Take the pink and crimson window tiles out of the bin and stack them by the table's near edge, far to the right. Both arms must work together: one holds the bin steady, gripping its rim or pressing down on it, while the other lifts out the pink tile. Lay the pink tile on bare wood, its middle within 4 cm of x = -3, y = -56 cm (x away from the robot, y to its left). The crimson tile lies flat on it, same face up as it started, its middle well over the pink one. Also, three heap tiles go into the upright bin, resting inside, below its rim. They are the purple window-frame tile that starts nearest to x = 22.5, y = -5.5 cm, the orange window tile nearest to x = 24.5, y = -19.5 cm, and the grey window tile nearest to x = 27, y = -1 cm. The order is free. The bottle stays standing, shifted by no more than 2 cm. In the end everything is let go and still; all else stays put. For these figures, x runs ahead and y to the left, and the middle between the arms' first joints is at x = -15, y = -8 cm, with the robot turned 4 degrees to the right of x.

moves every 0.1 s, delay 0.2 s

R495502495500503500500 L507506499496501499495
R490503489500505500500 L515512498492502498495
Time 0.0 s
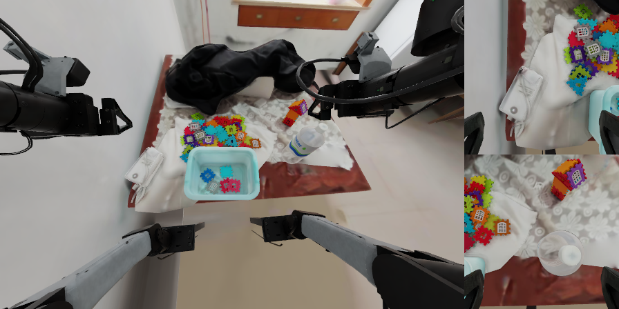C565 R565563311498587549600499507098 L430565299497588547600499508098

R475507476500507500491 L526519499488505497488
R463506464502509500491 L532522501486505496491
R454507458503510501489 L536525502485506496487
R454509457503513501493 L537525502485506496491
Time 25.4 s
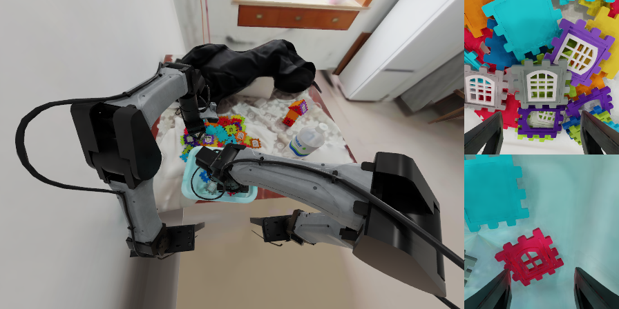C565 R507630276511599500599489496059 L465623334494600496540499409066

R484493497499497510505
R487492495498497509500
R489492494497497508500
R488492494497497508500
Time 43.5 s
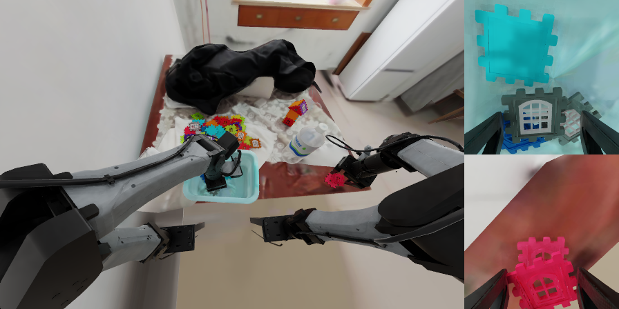C565 R615628285506600503567498426057 L488633284500600499525499403065

R501498501
R501498501
R502504502501500498500 L498490498499500501500
R504510503 L496480495498500502500
R500516500 L497465497498500501500
R495522495 L500454500500500500500
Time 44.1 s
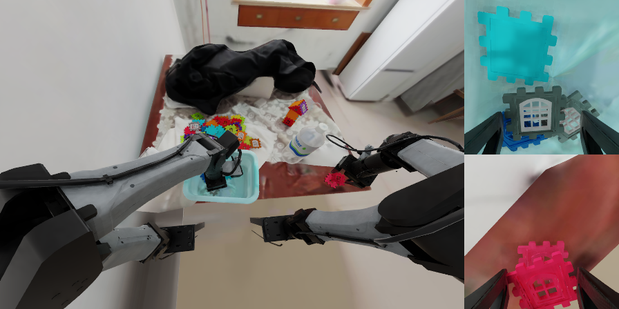C565 R616628286509600505567498426057 L488631283499600497525497403065

R492524493497500504500 L503440504502501498500
R490523492496500505500 L504433505503501497500
R491518492496500504500 L504429515505504496500
R493513494497500503500 L504429525507507496500
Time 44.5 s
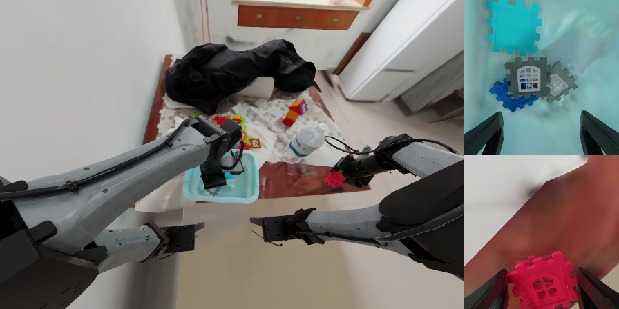C565 R617632287510599507567498426057 L487617282495600492526493404065

R494510495497500503516 L499450549508512497500
R494510495497500503516 L491475569508515500500
R494510495497500503509 L481499578505516505500
R494510495497500503500 L476506577505518507500
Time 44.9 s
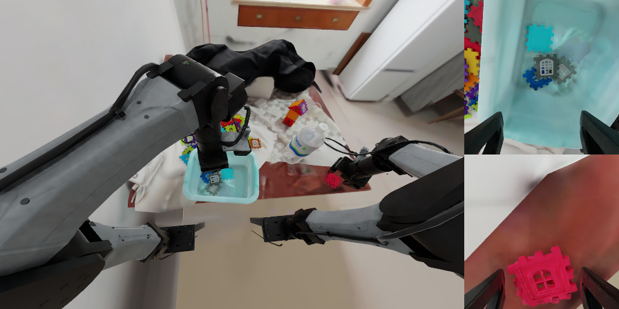C565 R617633286510599506567498426068 L490594292502600500520499402065

R494510495497500503500 L475510574505517508500
R494510495497500503500 L474513570505516508500
R495508495497500502500 L479523553502514509500
R497504497 L483531539499511509500
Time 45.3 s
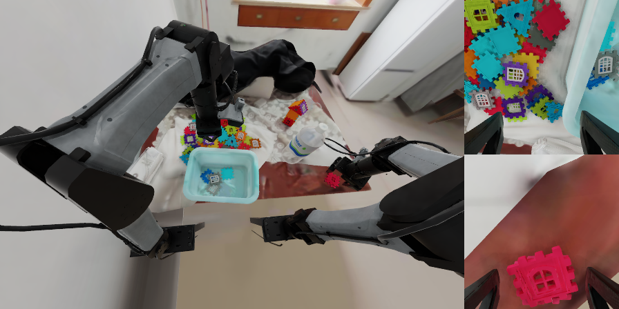C565 R616634286509599505567498426072 L486595319500600505509505401065

L488543525495508508500
L491553519494505507500
L490555512495503505500
L488556502494501505500
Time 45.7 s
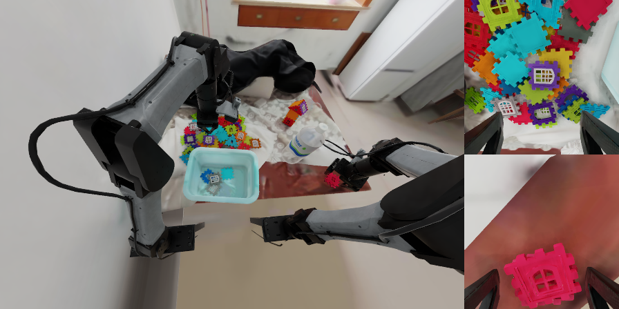C565 R615635285507600504567498426072 L483606331494600504499504400065

L485544493493501506500
L485535490493501506500
L486522492495501505500
L487515495497501504500
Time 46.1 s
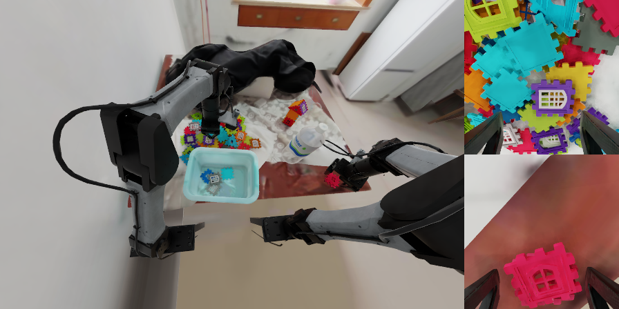C565 R615635285507600504567498426072 L483620333493600500498500400065

L488510497498501504500
L489509498498501504500
L489507498498500504500
L489507498498500504500
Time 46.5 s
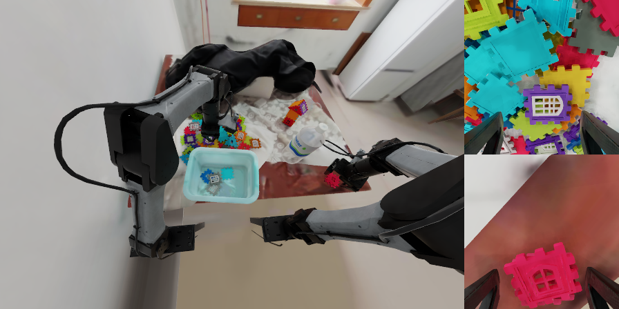C565 R615636285507600504567498426072 L483623331492600498498498400065

L489507499498500504500
L489507499498500504500
L490507500499501503500
L490507500499500503500
L489507499498500503500
L489507498498500504500
L489507499498500504500
L489507500499500504500
L490507500499500503500
L489507499498500503500
L489507498498500504500
L489507499498500504500
L489507500499500504500
L490507500499500503500
L490507500499500503500
L489507499498500503500
L489507498498500504500
L489507499498500504500
L489507499498500504500
L487510499499500504500
L484513498500499504500
L483516495499499505500
L482514494499499505500
L484510496500499504500
L485509497500499503500
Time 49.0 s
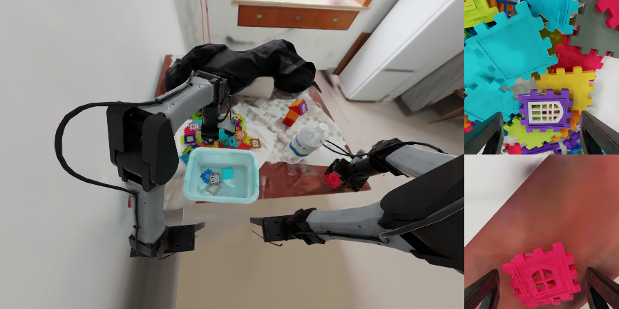C565 R615636285507600503567498426072 L482627331491600497498497400065

L486507498501499503500
L487507499501499503500
L487507497500500503500
L486507496500500503500
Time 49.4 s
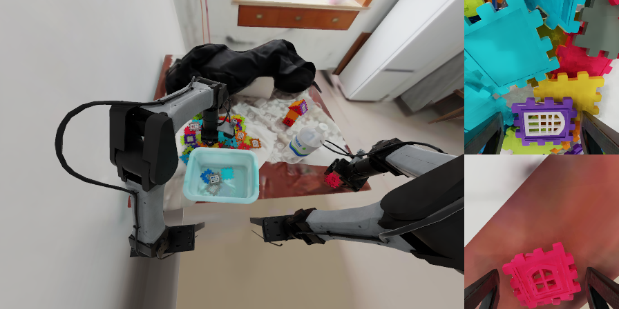C565 R615636285507600503567498426072 L481631330490599497498497400065

L486505496500500503500
L486503496499500503500
L487502496499500503500
L487502496499500504500
